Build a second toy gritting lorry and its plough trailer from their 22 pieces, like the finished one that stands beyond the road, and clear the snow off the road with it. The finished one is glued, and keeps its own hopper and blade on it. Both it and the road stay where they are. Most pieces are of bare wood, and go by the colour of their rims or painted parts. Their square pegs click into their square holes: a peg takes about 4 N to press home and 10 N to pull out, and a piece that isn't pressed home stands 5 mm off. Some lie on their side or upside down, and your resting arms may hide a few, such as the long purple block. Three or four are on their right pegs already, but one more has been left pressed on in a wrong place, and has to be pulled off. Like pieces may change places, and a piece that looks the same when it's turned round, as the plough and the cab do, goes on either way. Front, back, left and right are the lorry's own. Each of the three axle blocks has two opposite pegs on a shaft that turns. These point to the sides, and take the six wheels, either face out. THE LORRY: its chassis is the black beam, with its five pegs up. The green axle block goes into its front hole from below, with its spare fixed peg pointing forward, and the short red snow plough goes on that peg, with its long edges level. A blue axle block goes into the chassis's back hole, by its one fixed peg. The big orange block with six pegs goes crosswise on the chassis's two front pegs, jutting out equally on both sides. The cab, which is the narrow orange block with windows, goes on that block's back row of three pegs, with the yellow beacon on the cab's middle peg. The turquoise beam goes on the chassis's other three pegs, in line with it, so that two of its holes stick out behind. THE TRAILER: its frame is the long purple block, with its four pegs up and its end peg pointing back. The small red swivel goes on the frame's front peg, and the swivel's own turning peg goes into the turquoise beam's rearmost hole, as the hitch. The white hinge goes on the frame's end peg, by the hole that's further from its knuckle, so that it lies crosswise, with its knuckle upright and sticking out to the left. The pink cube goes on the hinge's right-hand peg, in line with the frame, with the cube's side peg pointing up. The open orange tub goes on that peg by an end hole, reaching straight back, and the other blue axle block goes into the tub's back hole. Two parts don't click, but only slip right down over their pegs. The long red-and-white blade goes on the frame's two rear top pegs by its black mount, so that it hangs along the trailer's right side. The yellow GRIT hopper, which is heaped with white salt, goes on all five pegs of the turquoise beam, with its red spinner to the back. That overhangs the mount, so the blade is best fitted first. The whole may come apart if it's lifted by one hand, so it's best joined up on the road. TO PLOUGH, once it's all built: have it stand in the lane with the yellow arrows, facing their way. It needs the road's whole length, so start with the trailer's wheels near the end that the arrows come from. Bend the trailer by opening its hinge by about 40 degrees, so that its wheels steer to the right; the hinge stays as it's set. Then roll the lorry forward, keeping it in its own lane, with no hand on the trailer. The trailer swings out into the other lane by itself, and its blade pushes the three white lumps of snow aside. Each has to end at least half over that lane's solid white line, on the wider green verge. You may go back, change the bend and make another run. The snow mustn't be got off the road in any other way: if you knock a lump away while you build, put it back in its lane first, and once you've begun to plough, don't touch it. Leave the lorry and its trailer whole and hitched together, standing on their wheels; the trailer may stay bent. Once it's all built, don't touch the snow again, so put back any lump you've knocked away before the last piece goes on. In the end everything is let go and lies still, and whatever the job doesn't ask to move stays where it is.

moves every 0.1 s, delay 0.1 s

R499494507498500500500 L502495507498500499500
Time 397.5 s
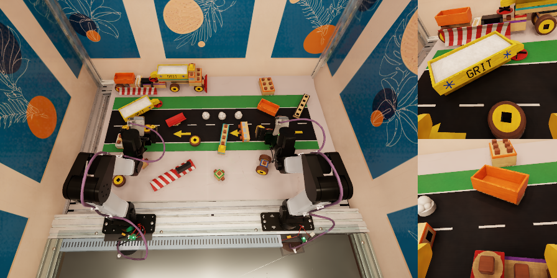C560 R570715392496540592600509500093 L425712391488533594599514508093

R497488513496500499500 L505489514496501499500
R495473522495500499460 L509476523494501498460
R494459527494500499460 L512462528493502496460
R493448521492499499477 L514451522491502495476
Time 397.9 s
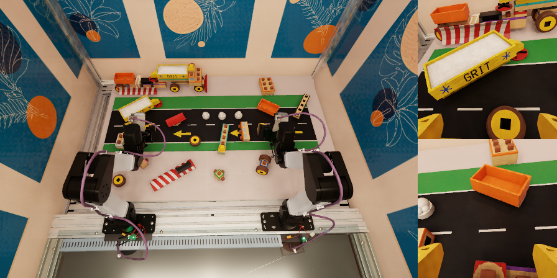C560 R570711398496545589600509500054 L426708397488538592599514507054

R492443513490499498500 L514448514488502494500
R493442499487499497500 L514449500485502494500
R494443489485500497500 L514450490482502494500
R497444475484500496500 L512450476481502494500
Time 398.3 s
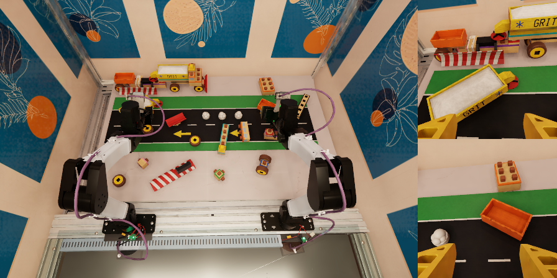C560 R567691404495551586600508501051 L430688403491545589599510505051

R498444466484500496500 L510448466481502494500
R501446455484500496500 L508450454481502495500
R502447448484500496500 L506451446482502495500
R504451440485500496500 L505456438482502495500
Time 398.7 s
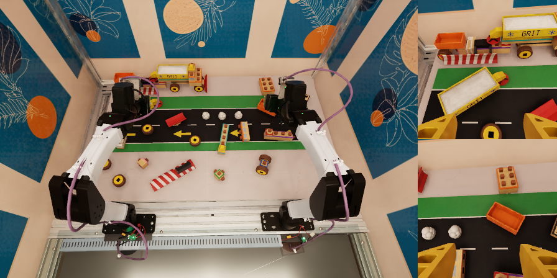C560 R566671396496560580600506501051 L432669396494556583600507503051

R505454435486500495500 L503459433483501495500
R507460431486500495500 L501464429483501495500
R508464430487500496500 L499467427484501496500
R509472435488500496500 L498475432486500496500
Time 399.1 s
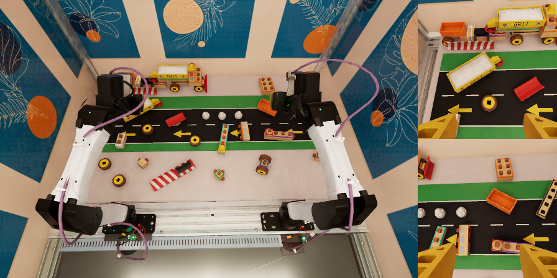C560 R567655380497568573600504501051 L432654379496565576600504501051

R508480442490500496500 L499482440488500497500
R507486452492500496500 L500489450490500497500
R506489460494500497500 L500492459492500497500
R506489467496500497500 L500492465494500497500
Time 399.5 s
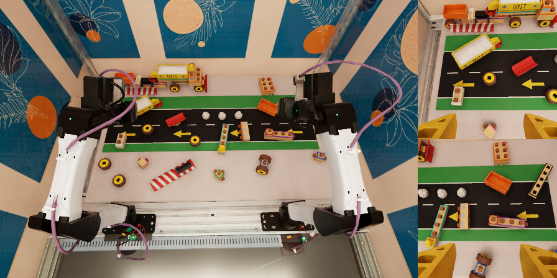C560 R568651368498574567600502501051 L431650366497572569600503501051

R505488471498500498500 L500490470496500497500
R505487475 L500488474498501497500
R504488480 L501489479
R503488482 L501490481
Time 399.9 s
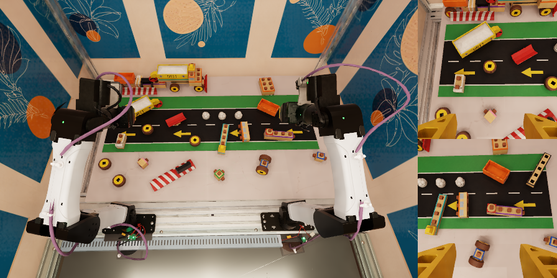C560 R569650362498577564600502501051 L430649361497575566600503501051

R503488483501500498500 L500490481500500498500
R503487482 L500489481
R503487484 L501488483
R504489485 L501489484501500498500
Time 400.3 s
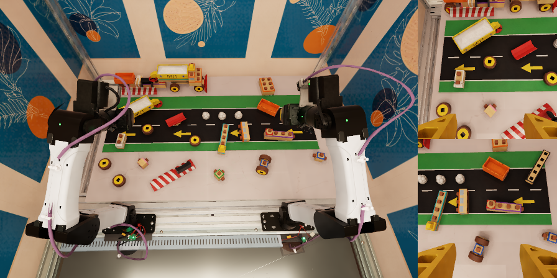C560 R569648360498577563600501501051 L430648358497576565600503501051

R504490486 L500490485
R503489488 L500491487
R503488489503500499500 L500491488
R503488490503500499500 L500490489
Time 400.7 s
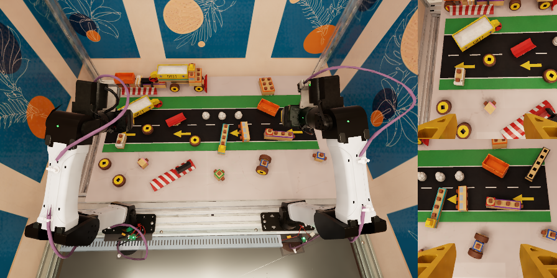C560 R569649359499578562600501501051 L430648357497577564600503501051

R503489490503500499500 L500490490
R503491491503500499500 L500490490
R502492491 L501491490
R502491492503500499500 L500491491
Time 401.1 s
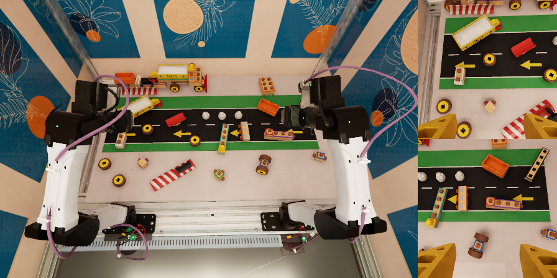C560 R569648358498578563600501501051 L430648357497577564600503501051

R503491492503500499500 L500491491
R503491492503500499500 L500491491
R502492492503500499500 L500491491
R502491492503500499500 L500491491
R503491492503500499500 L500492492
R503492492 L501495494
R502492492 L501499497
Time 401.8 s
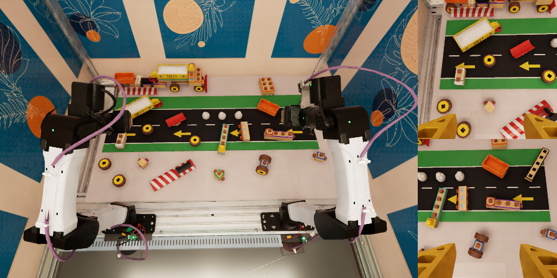C560 R569648358498578563600501501051 L430645354498575566600501501051

R502491492503500499500 L502501500
R503491492503500499500 L502501500
R503492492
R502492492
R502491492503500499500
R503492492503500499500
R503491492503500499500
R502491492503500499500
R502491492503500499500
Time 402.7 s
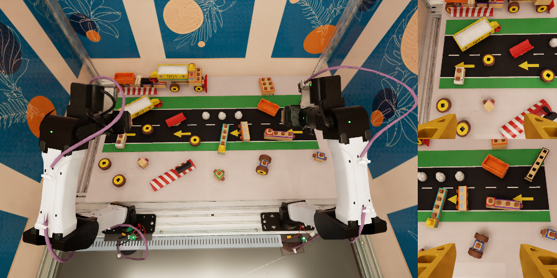C560 R569648358499578563600501501051 L430645354499575566600501501051

R503491492503500499500
R503492492
R502491492503500499500
R502491492503500499500
R502491492503500499500
R502491492503500499500
R503492492503500499500 L506504508498501499500
R502492492 L512507514496502498500
R502494494 L521513522494502497515
R501496497 L527518526493502497515
R501497498 L522514522495501497508
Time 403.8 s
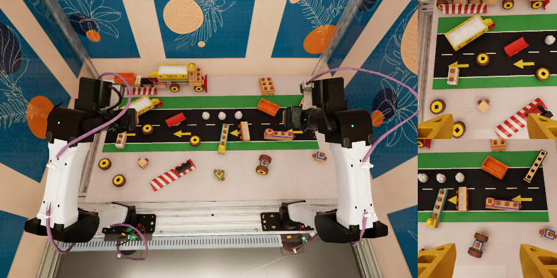C560 R570647357499577564600501501051 L436649359502580560600499497064

R501497498 L523512522497501497500
R501497498 L526511524498500497500
R501497499 L532513527498501497500
R501497499 L535517529498501497500
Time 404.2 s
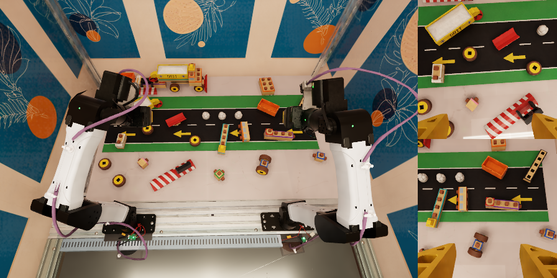C560 R570646357499577564600501501051 L445655363506584553600497494064

R501498499 L534518528498500498500
L535517526498500498500
L525511521
L525512520500499498500
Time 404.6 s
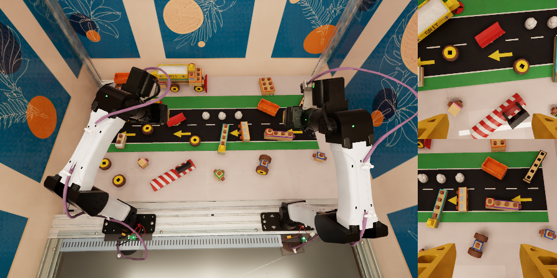C560 R570646357499577564600501501051 L456662369508588547599495491064

L527515518500499498500
L534519519499500499500
L526516517
L526517516500499500500
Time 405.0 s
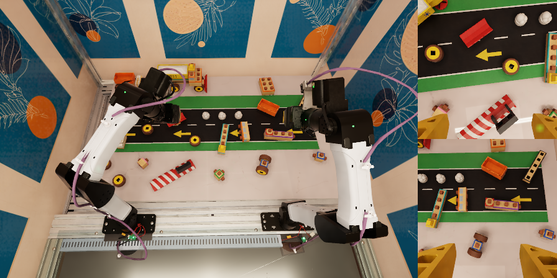C560 R570646357499576565600501501051 L466668371510590542599494489064

L527517514500499500500
L534522514499500500500
L526519514
L525520512500499501500
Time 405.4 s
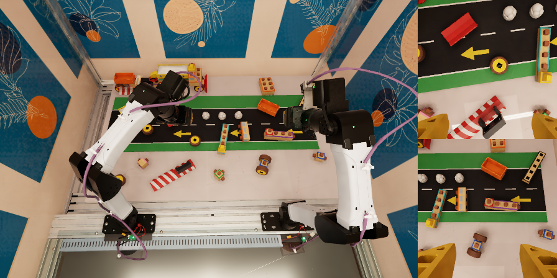C560 R570646356499576565600500501051 L475674372511592538599494487064

L526520510500498501500
L533525509499499501500
L525521510
L523522508500499502500
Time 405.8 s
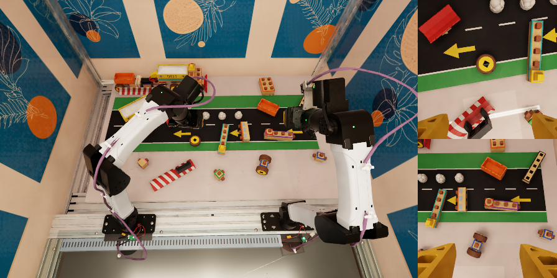C560 R570646356499576565600500501051 L485681372511593534599493486064

L525522506500499502500
L531527504499499503500
L524524506
L522525505500498503500
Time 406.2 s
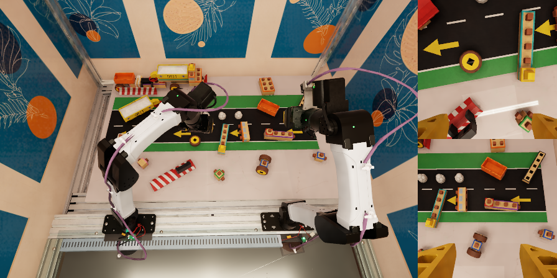C560 R570646356499576565600500501051 L494688370511595530599494484064

L522525503501498503500
L528529500501499503500
L522525502501500503500
L520526502501499504500
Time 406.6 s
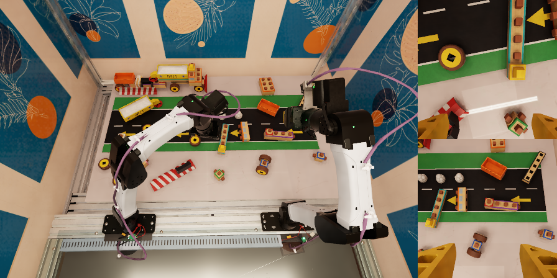C560 R570646356499576565600500501051 L502695367510596526598495482064

L520527501501498504500
L524531498501499505500
L525535495501500505500
L521533496501499505500
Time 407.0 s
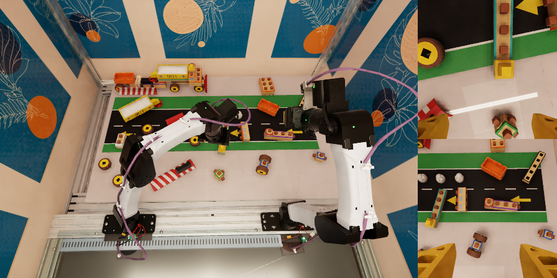C560 R570646356499576565600500501051 L510703364508597523598496481064

L515528500502498504500
L507519504503498504500
L503518508503498504500
L501519510503498504500
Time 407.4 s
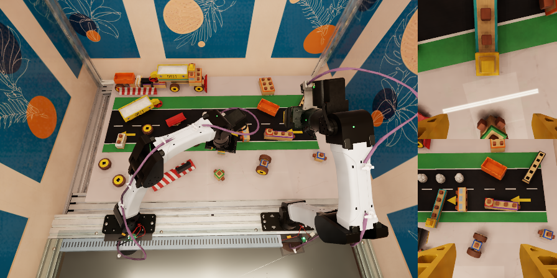C560 R570646356499576565600500501051 L515709361508597521598497481064

L500522510503498504500
L500522509503498504500
L498518508503499504500
L496519507503499505500
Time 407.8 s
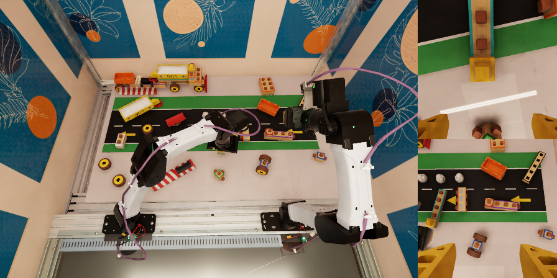C560 R570646356499576565600500501051 L516711362509597522598495481064

L494522507502499506500
L493525506502499506500
L492526506502499507500
L491524505502499507500
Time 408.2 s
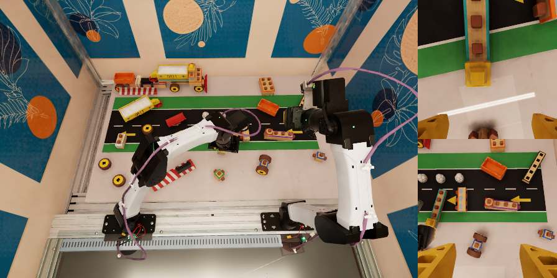C560 R570646356499576565600500501051 L517712363510597523598495481064

L491523506502499507500
L490521505501499507500
L489521505501499507500
L489520504501499507500
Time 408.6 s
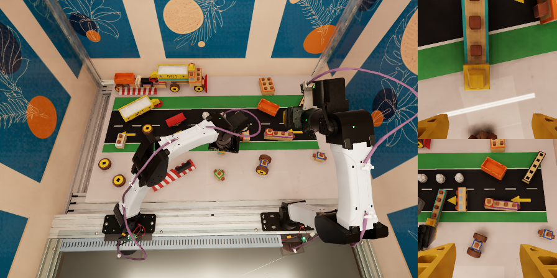C560 R570646356499576565600500501051 L518713363510597523598495481064

L489520504501499507500
L489519504501499507500
L489519504501499507500
L489519504501499507500
L489519504501499507500
L489519504501499507500
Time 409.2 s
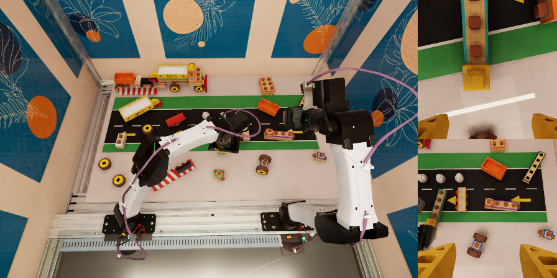C560 R570646356499576565600500501051 L518714364509597523598495482064

L490517504501499506500
L493510503501500504500
L496503503
L498499503
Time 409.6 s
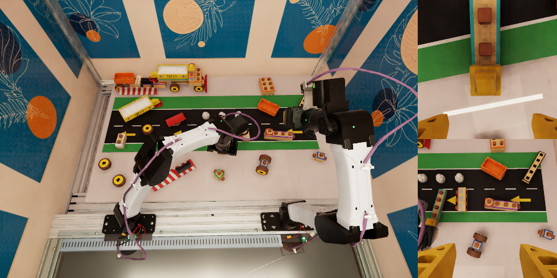C560 R570646356499576565600500501051 L516719364504597523598500482064

L498499502
L498499501
L498499501
L498499501
L498499501
L497499501
L497499502
L498499501
L499499501
L499498501
L499498501
L499499501
hold
L499498501
L499498501
L499498501
L498505504
L498510507
L498511507
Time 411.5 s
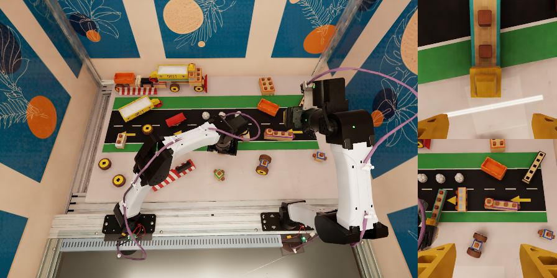C560 R570646356499576565600500501051 L516719364505597524598500482064

L497513508
L497514508
L498512507
L498512506
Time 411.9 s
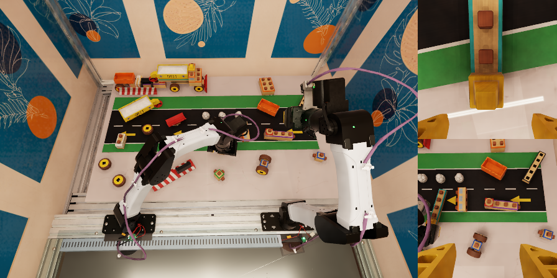C560 R570646356499576565600500501051 L516723365504597524598500482064

L499511506
L498511506
L498511506
L497510505
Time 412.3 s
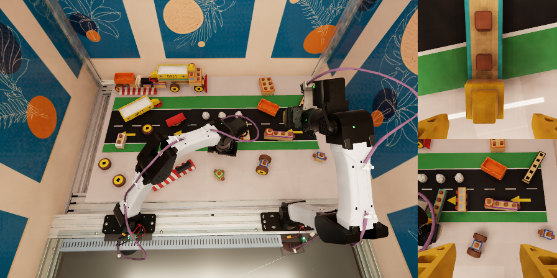C560 R570646356499576565600500501051 L516726366505597524598500482064

L497507505
L497505504
L497504504
L497503503
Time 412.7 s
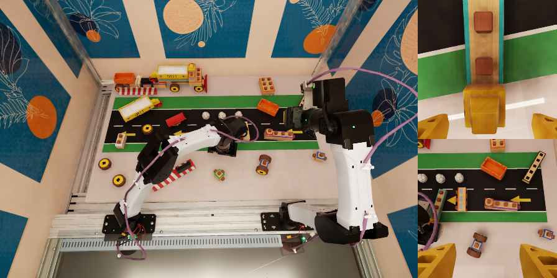C560 R570646356499576565600500501051 L516727366505597524598500482064

L497503503
L497503503
L497503503
L497503503
L497502503
L498501502
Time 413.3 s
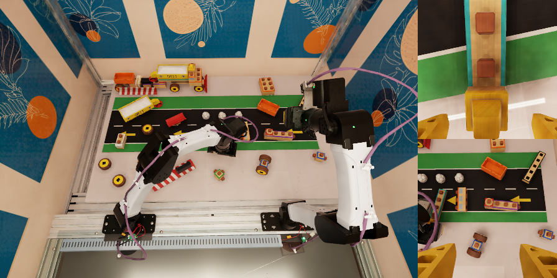C560 R570646356499576565600500501051 L515728367504597524598500482064

hold
hold
L500500499500500500460
L500500499500500500460
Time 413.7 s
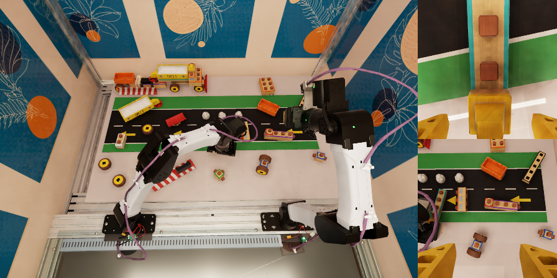C560 R570646356499576565600500501051 L515728367504597524598500482046

L500500499500499500460
L500500499500499500470
L500500499500499500470
L500500499500500500470
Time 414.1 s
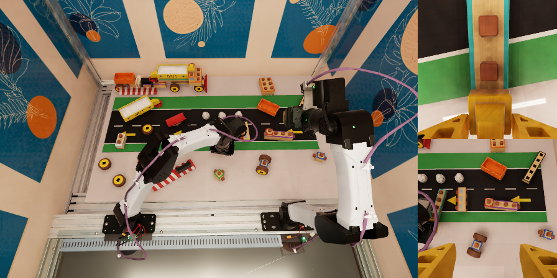C560 R570646356499576565600500501051 L515728368504597524598500482030

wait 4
L500491499
L500481499
L502473501500498496490
L506465503500497492490
R494501508502501503500 L511464507501495485490
R489503516504501507500 L515463509501494478490
R481505528507501512515 L518460510501493472490
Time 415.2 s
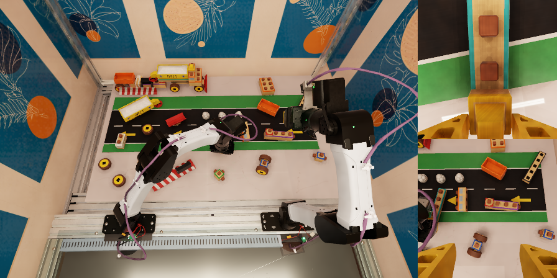C560 R569646357498576565600501501051 L515726369507597524599497484030

R474508538510501517515 L522457511502493468490
R476504532510500515508 L524459509502495472490
R471500534512499518500 L526458509503496471490
R468497536515499521500 L527458509503496469490
